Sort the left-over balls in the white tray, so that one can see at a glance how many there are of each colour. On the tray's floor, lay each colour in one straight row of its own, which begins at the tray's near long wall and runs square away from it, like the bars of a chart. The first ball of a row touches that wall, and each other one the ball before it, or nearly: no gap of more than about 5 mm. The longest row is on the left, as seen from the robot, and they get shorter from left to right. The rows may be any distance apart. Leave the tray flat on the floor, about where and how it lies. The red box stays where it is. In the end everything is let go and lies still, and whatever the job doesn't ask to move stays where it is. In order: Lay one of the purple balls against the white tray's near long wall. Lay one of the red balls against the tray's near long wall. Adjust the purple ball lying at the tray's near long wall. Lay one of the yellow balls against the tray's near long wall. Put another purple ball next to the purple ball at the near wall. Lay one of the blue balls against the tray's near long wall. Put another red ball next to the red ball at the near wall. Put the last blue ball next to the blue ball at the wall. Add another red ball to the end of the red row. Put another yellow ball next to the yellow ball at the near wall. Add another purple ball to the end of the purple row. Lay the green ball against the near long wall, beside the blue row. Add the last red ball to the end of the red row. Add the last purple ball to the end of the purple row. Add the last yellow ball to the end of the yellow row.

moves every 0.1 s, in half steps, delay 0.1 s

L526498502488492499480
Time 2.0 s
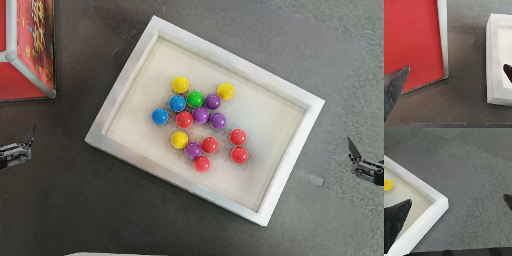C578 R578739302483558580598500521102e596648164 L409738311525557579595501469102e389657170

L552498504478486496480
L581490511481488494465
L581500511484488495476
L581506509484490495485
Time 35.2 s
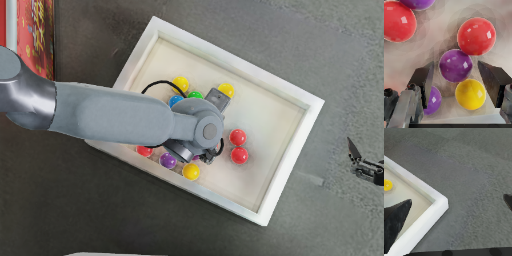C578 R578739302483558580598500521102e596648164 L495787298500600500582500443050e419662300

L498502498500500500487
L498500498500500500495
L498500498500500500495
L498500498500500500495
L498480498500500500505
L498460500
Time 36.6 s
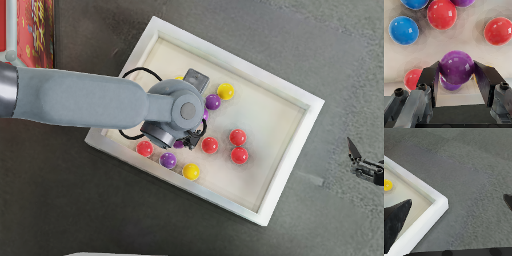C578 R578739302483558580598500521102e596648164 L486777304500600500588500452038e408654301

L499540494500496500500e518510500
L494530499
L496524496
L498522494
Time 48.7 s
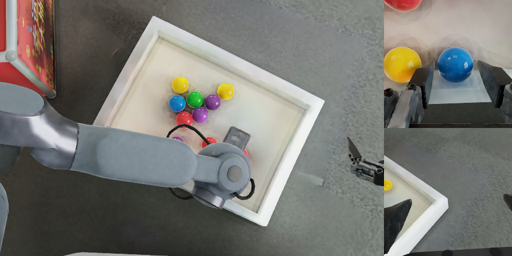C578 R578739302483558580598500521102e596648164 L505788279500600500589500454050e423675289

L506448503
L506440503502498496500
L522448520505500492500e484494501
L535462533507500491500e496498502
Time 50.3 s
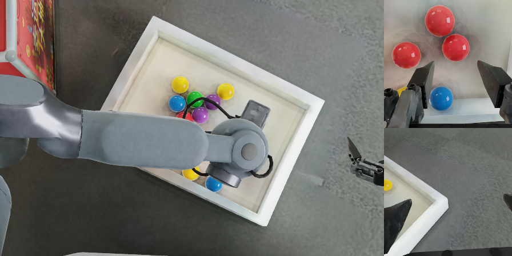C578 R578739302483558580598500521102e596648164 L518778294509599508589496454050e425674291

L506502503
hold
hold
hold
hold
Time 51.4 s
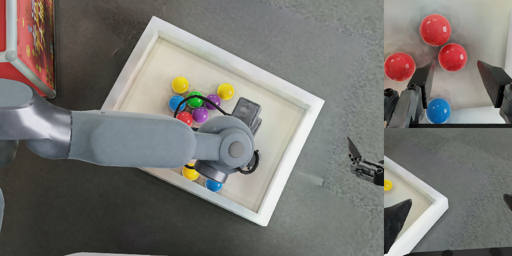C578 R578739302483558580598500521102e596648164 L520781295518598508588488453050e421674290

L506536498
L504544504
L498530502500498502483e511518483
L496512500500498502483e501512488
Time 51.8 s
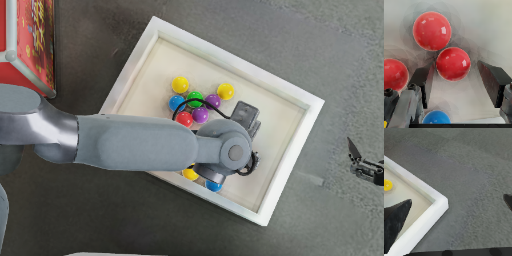C578 R578739302483558580598500521102e596648164 L520788295519598508587487453048e423676288

L498502498500498500488
L498500502500500500495
L498500502500500500495
L496500502500500502495
L496480502500500502505
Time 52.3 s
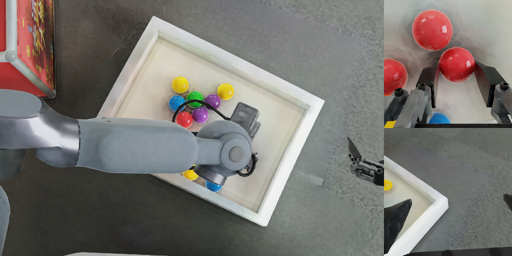C578 R578739302483558580598500521102e596648164 L520789295519598508588487454038e423677287

L498458502
L502434504
L504424504
L483442509
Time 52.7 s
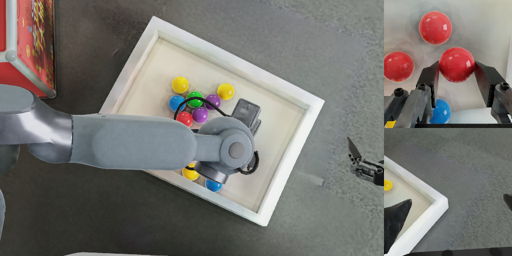C578 R578739302483558580598500521102e596648164 L519780295517598507588488454038e420675289

L459464517e448482500
L434484522e436480497
L434486522
L445490519
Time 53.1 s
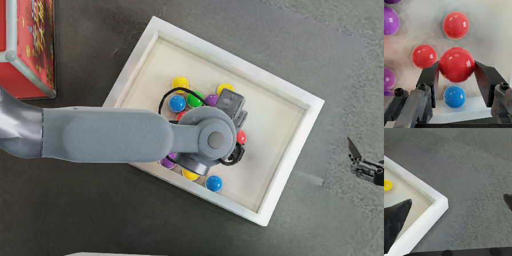C578 R578739302483558580598500521102e596648164 L510774298518598507588488454038e411672289

L444494521
L437496519498500500500
L439498519
L443498519
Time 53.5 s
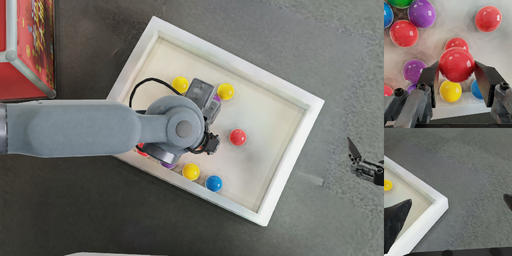C578 R578739302483558580598500521102e596648164 L498773302518598507588487454038e400666289

L437500519e454460504
L439502519e462458507
L440502523
L436506522
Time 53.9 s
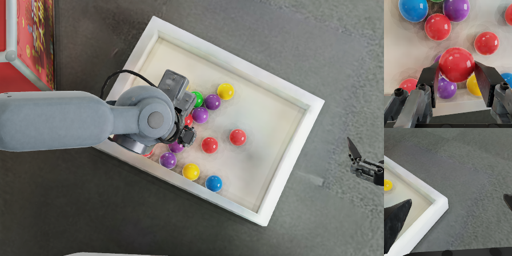C578 R578739302483558580598500521102e596648164 L487773306518598506588487454038e392660288

L437508519
L445512517
L445518517e480470504
L459514514e491472513
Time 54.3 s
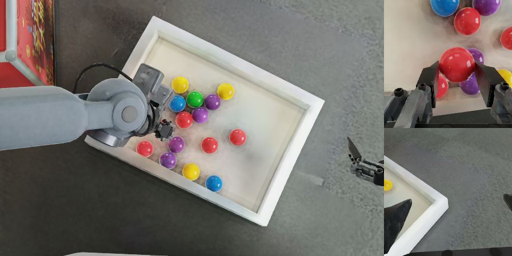C578 R578739302483558580598500521102e596648164 L476775309519598506588486454038e386656287

L481524508500500502500
L498534500
L494538497
L494532497
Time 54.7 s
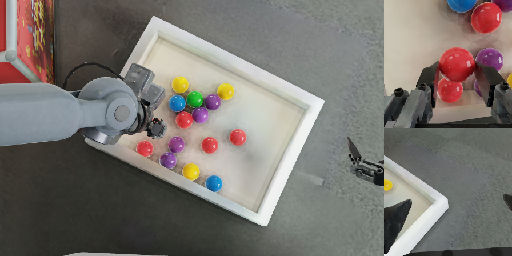C578 R578739302483558580598500521102e596648164 L473781310518598506588487454038e386654288

L496524496e515500511
L496520496e513496513
L494516501
L494514502
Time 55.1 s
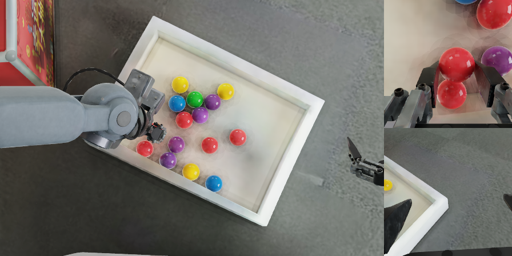C578 R578739302483558580598500521102e596648164 L472785309518598506588486454038e389655289

L496516500
L498516496
L498512496
L498506498
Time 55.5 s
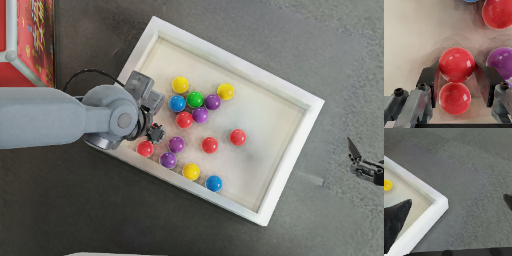C578 R578739302483558580598500521102e596648164 L472788309518598506588487454038e390656289

L498504498e507494507
Le505494508
hold
hold
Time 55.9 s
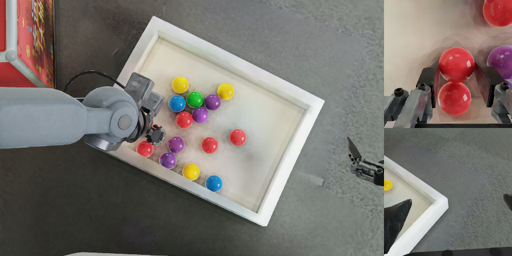C578 R578739302483558580598500521102e596648164 L472789309518598506588487454038e390656290

hold
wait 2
L498500502500500500514
L498500502500500500513
L500500500500500500509
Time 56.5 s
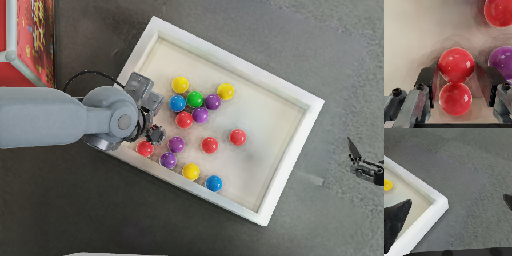C578 R578739302483558580598500521102e596648164 L472789309518598506588487454041e390656290

hold
hold
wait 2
L496482498
L494464497
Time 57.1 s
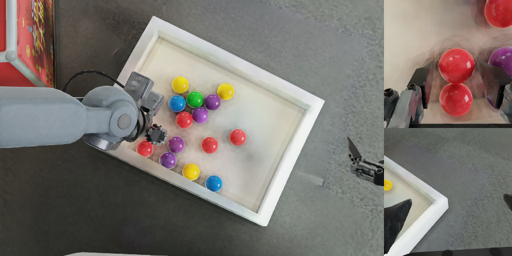C578 R578739302483558580598500521102e596648164 L472788309518598506588487454050e390655290

L492446499498500502500
L494436499498500504500
L518444523499502508500
L539460539497502510500
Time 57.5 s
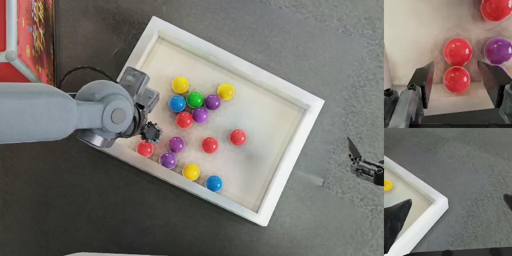C578 R578739302483558580598500521102e596648164 L469779308514599504588489454050e388651291

L553478558499500510500
L541494559499500508500e568490546
L534502549499500506500e564486543
L520502542501500508500
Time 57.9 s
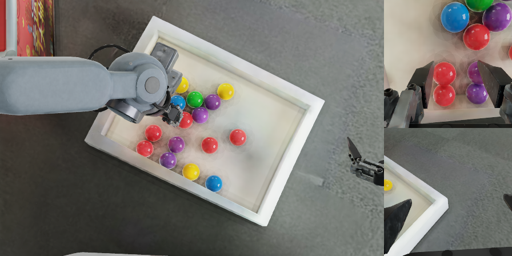C578 R578739302483558580598500521102e596648164 L479775317508600502589493454050e398650299

L515508531499500508500
L512510523499500506500
L510510521e540484523
L509508513498500504500e538478523
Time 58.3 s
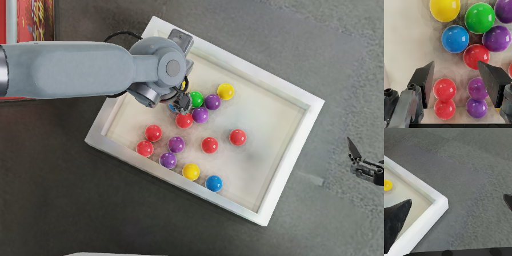C578 R578739302483558580598500521102e596648164 L483777322504600501589497454050e407649303

L504506518
L503506516
L505508512500500504500
L507508509e533486515
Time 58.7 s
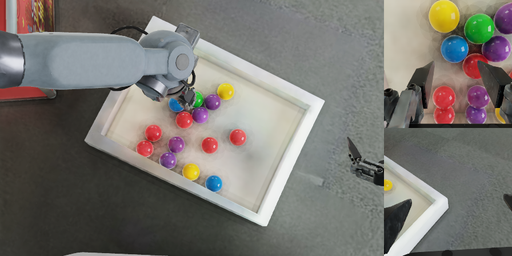C578 R578739302483558580598500521102e596648164 L484778325502600501589499454050e413647306

L504506502e525486514
L495500508
L496500504
hold
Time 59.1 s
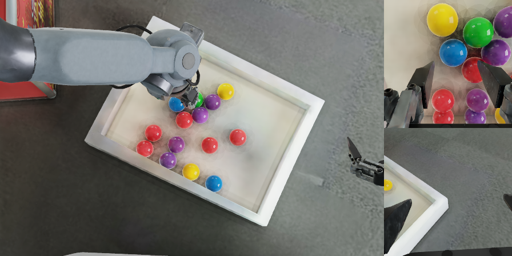C578 R578739302483558580598500521102e596648164 L485779325501600500589499454050e416646308

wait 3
L500522500
L500544502
L498554496
L496550496
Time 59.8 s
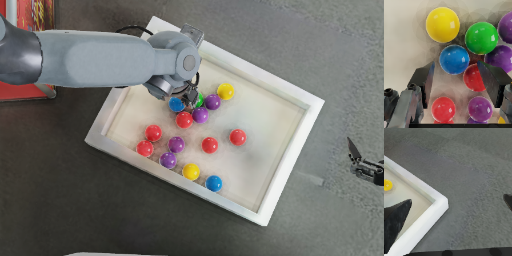C578 R578739302483558580598500521102e596648164 L485784326501600501589499454050e418648307

L498530498498498502483
L498512496498498502483
L500502498500500500488
hold
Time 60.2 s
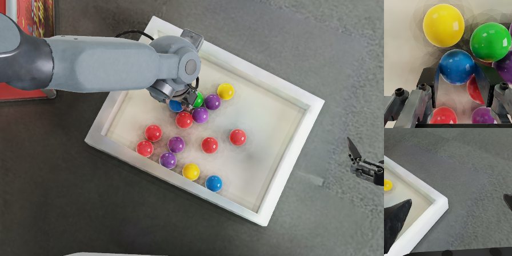C578 R578739302483558580598500521102e596648164 L485789326500600500589500455038e421651306

hold
L502500496
L502480496500500500506
L500460498
L504436504
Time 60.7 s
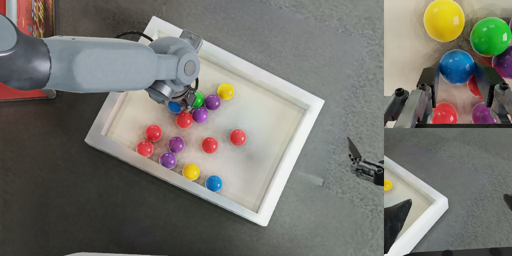C578 R578739302483558580598500521102e596648164 L484787325500600500589500455038e420650307

L506424503e479446518
L522442480e495462514
L533466461
L543486436
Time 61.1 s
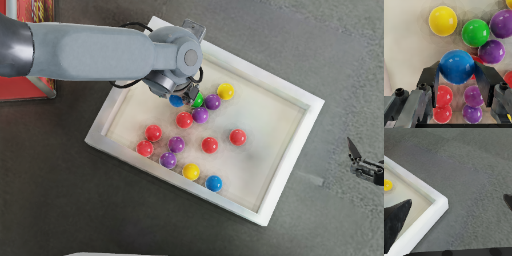C578 R578739302483558580598500521102e596648164 L486775324500600501589500455038e417643309

L547490434
L545494438
L543498438
L545500438
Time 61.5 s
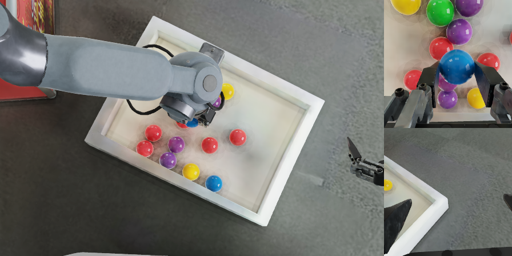C578 R578739302483558580598500521102e596648164 L494773313500600501589500455038e420645309

L543500438e515540485
L543504440e512550479
L545508436
L545508438
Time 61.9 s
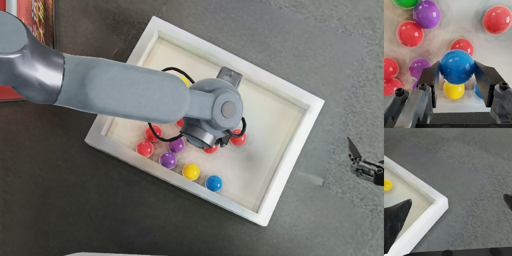C578 R578739302483558580598500521102e596648164 L502774302500600501589501455038e424652307

L539514444
L536520449e520556470
L521514466e505550469
L510526477
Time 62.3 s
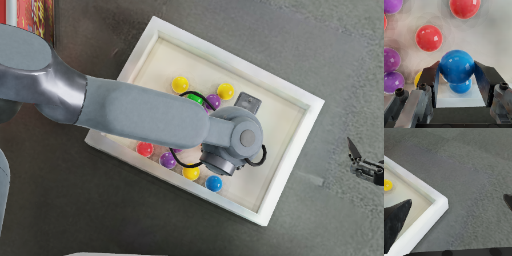C578 R578739302483558580598500521102e596648164 L509777292500600501589500454038e429659303

L504534496
L498538496
L496530494e496536472
L496524496e491538471
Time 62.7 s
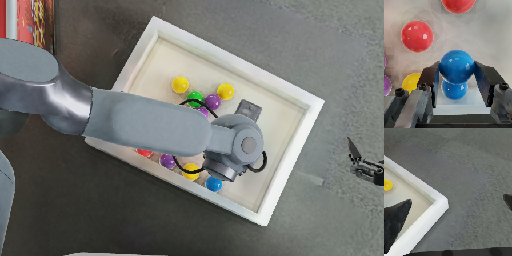C578 R578739302483558580598500521102e596648164 L510782291500600501589500454038e430664300

L499520490
L499516494
L500516496
L501516494e498522480
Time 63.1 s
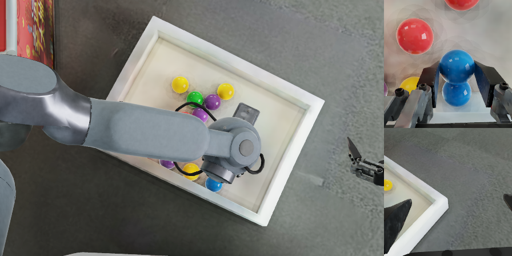C578 R578739302483558580598500521102e596648164 L510786290500600500589500455038e429669296

L500510496e494522480
L499508492
L498508498
L498506498
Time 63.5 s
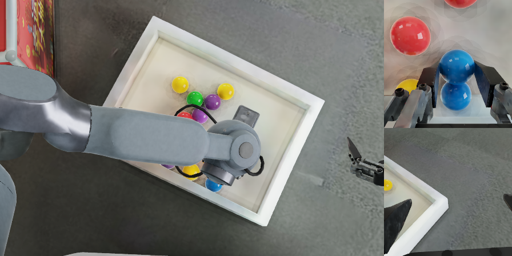C578 R578739302483558580598500521102e596648164 L510788289500600500589500454038e428672294

hold
hold
hold
L500502498500500500514
L500502500500500500513
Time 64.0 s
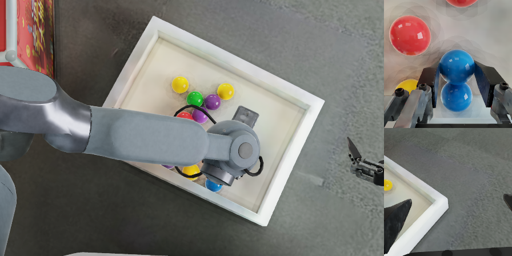C578 R578739302483558580598500521102e596648164 L509789289500600500589500455039e428672293

L500500500500500500510
hold
hold
hold
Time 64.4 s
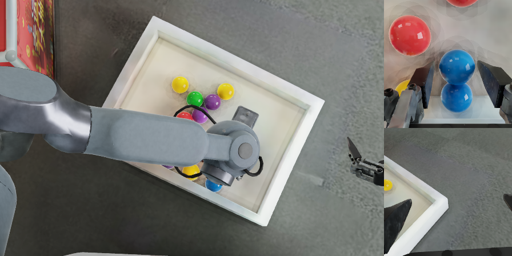C578 R578739302483558580598500521102e596648164 L509789289500600500589500455050e428672294

hold
L502482500
L500466500
L504448504
L504440504
L496452522e476490504
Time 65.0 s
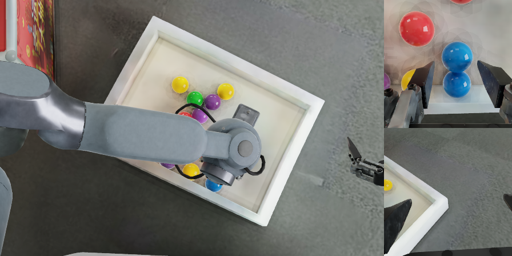C578 R578739302483558580598500521102e596648164 L509782289499600500589500454050e426670295

L487470539e472490504
L481482542
L494488523
L496500520
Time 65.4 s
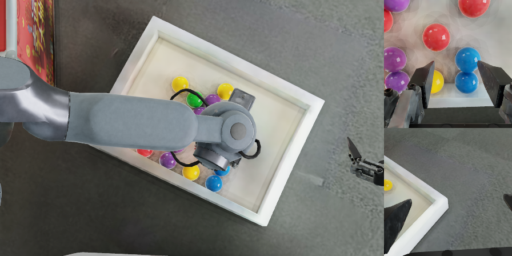C578 R578739302483558580598500521102e596648164 L506776295500600500589500454050e422668296

L492506519
L486508525
L490506521
L493506517
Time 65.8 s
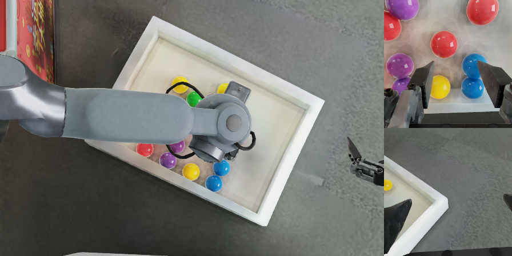C578 R578739302483558580598500521102e596648164 L505777298500600500589500454050e421667297

L493506517e503486512
L493506517e503484512
L492506519
L495504512
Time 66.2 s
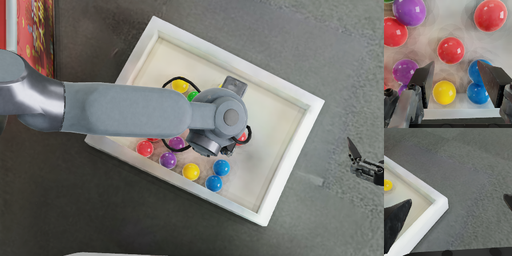C578 R578739302483558580598500521102e596648164 L504779300501600500589500454050e421665298

L497502506
L498500504
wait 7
L500522500
L500544500
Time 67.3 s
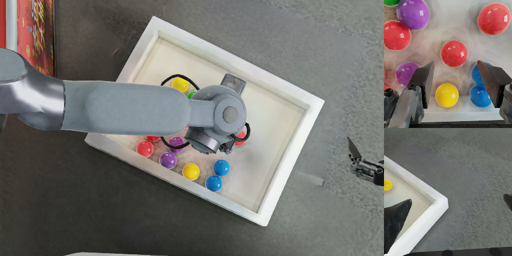C578 R578739302483558580598500521102e596648164 L503779302501600501589500455050e421665298

L498554496
L496550494
L498528496498500500483
L498510494498500500483
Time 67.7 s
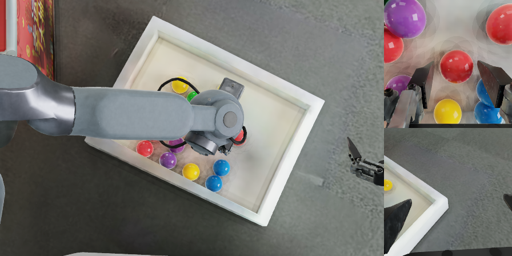C578 R578739302483558580598500521102e596648164 L503788302501600500589500454048e424668296

L502502498500500500488
L502500498500500500495
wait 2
L502480498500500500506
L502460498
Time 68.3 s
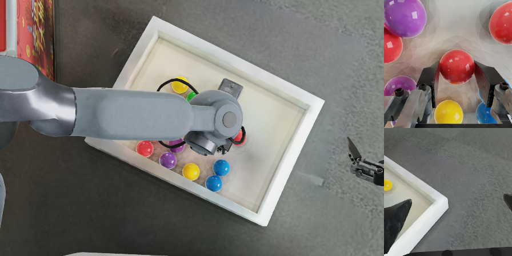C578 R578739302483558580598500521102e596648164 L503788302500600500589500454038e423668296

L506436501
L506424503
L489440515
L468460529
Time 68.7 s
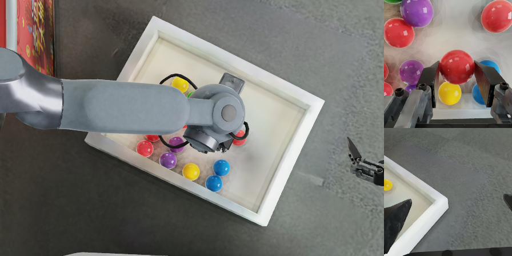C578 R578739302483558580598500521102e596648164 L502777302500600500589500454038e419664299

L447480539
L445488541
L453494536
L451500536e473462512
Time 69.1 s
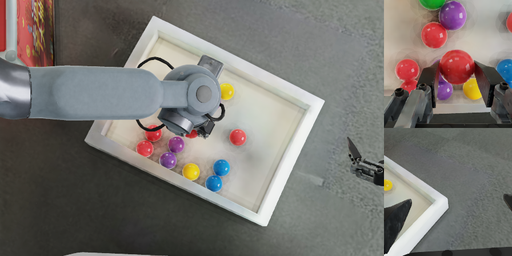C578 R578739302483558580598500521102e596648164 L492773309500600500589500454038e410658300

L447504537e475458514
L441504541
L449514536
L455522532
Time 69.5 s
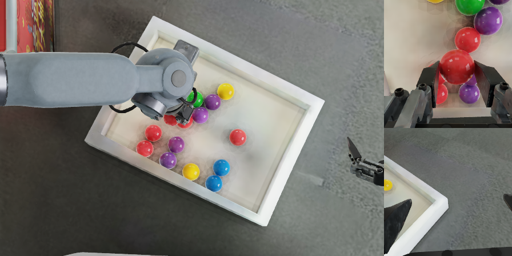C578 R578739302483558580598500521102e596648164 L482774316501600500589499454038e405652301

L466518521e501476514
L484526505e517482517
L498534502
L496538498
